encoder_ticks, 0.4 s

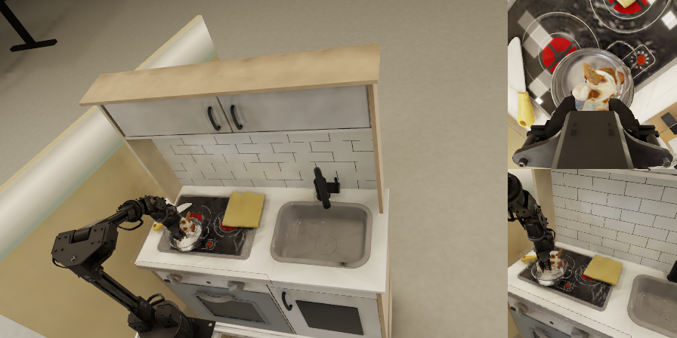R joints 18 -2 42 -5 39 63, 245 71 61, 15 0 -99, -66 -75 -10, 34. Camera -197 -500 851, 59 37 -71, 24 -93 -28
2253,2029,2528,1994,2495,2768,34

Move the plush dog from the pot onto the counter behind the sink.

2252,2009,2528,2008,2492,2749,0
